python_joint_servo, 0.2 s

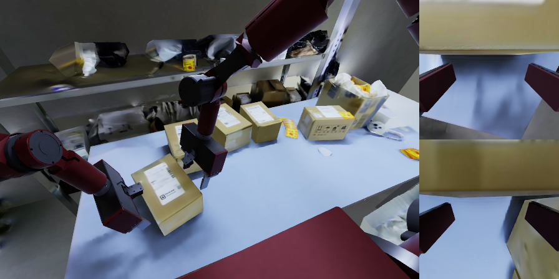R joints 41 110 -58 -86 4 -39 107, 439 -109 88, -7 25 -97, 96 27 0, 92. L joints -62 101 63 -120 -20 -21 -116, 385 73 86, 7 -24 -97, -96 -27 -1, 92. Torso joints 387. Base. Head -22 42. Camera 90 -22 556, 69 -27 -67, -37 -93 0
right.servo_j([0.722, 1.916, -1.013, -1.501, 0.062, -0.676, 1.862])
right.gripper.move(0.092)
left.servo_j([-1.088, 1.763, 1.105, -2.095, -0.342, -0.369, -2.028])
left.gripper.move(0.092)
torso.move(0.387)
base.move(0.000, 0.000, 0.000)
head.move(-0.380, 0.734)

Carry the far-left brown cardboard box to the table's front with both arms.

right.servo_j([0.703, 1.923, -1.019, -1.504, 0.059, -0.654, 1.860])
left.servo_j([-1.063, 1.765, 1.105, -2.101, -0.342, -0.340, -2.022])
